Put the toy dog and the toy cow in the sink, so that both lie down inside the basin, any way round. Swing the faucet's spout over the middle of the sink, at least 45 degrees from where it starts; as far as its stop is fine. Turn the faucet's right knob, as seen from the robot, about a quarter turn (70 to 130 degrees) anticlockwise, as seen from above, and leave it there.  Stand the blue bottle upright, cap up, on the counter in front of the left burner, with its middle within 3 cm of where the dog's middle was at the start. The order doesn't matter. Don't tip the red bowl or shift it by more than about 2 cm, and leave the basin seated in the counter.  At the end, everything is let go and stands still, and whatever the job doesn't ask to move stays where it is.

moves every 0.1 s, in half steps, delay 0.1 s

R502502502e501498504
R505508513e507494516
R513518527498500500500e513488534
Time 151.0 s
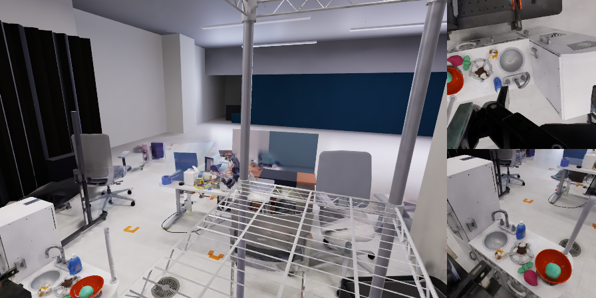C515 R230599490480597514416475549088e199525370

R522532548e522480558
R532548568496502499500e532476587
R538566588494502501500e543472614
R545584604492500500500e552474638
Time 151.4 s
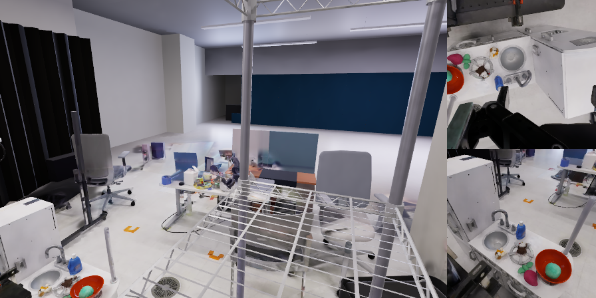C515 R233605496480597513417476551088e202524378

R551604615490500500500e562482661
R553626622490498500500e566492678
R557650627490498500500e571508691
R557672625488498499500e573526702
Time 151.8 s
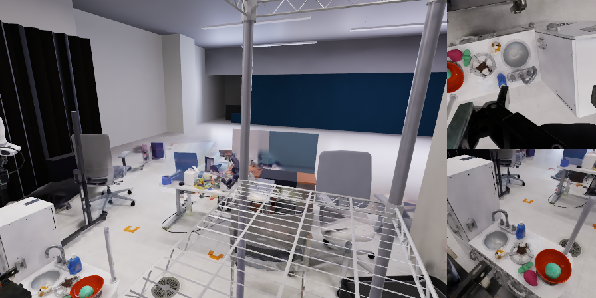C515 R240621511481598509418479553088e209522398

R556694620488498497500e574548708
R554716612488498497500e574570708
R548736600488496497500e572592706
R543752585488496497500e568614699
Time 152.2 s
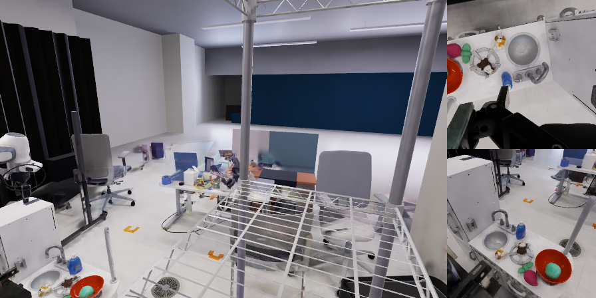C515 R246647524482598504418483555088e218527422

R537764567488496497500e564634688
R530772549488496497500e557652672
R522774529488494497500e551666654
R514772511491494496500e543674634
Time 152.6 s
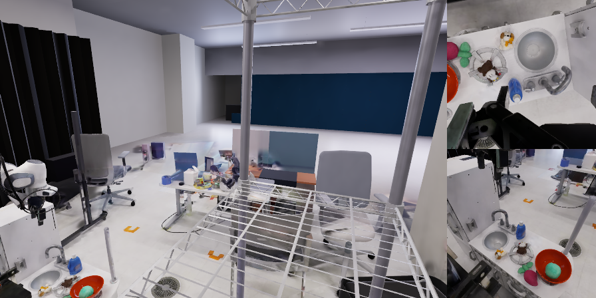C515 R251690530483599496418489556088e227547450

R508764493493494496500e535678614
R501752478493494496500e529678594
R497736465493494496500e521672574
R493714458495494497500e516662557
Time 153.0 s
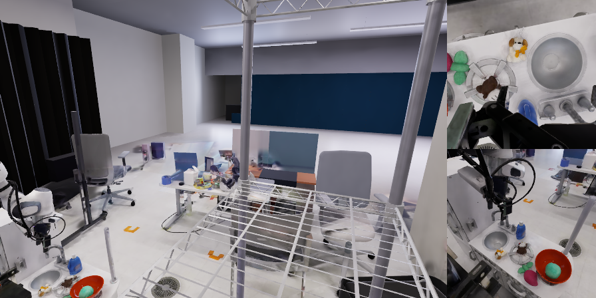C515 R250729525485598489417493555088e232571465

R491690455497494497500e512648541
R491664455497494497500e508630528
R490634461498494500500e504608517
R492600470e502584511
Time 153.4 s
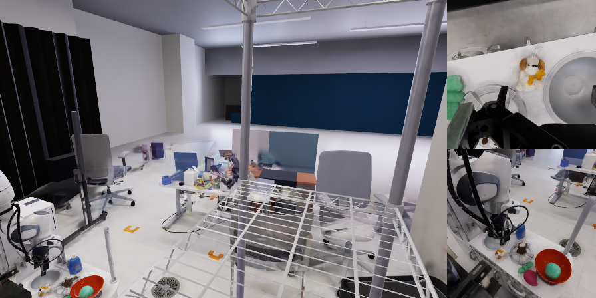C515 R248755515487598485416497554088e233590471

R495564485e501556504
R498532498e502530502
R501512506
R500500510
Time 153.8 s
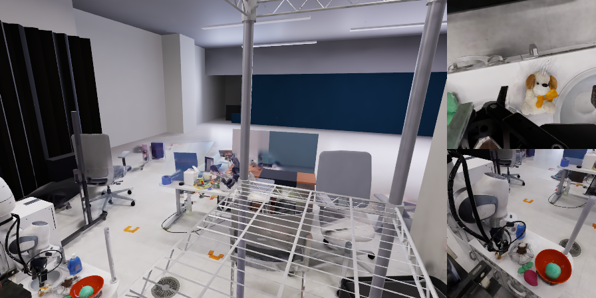C515 R248764512487598485415497553088e234598472

R500498508
R499498506
hold
hold
